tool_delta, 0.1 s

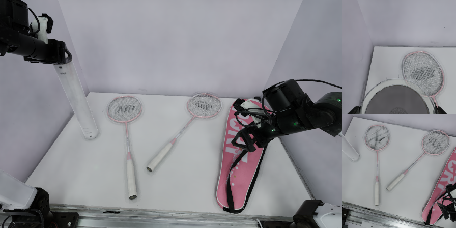R 245 423 380, -35 83 44, -79 0 -62, 85. L -382 259 589, 2 55 83, 100 0 -3, 65. Camera 670, 2 66 75, 100 -2 0

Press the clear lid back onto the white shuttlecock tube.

R500500500500500500501 L498500501500500500489
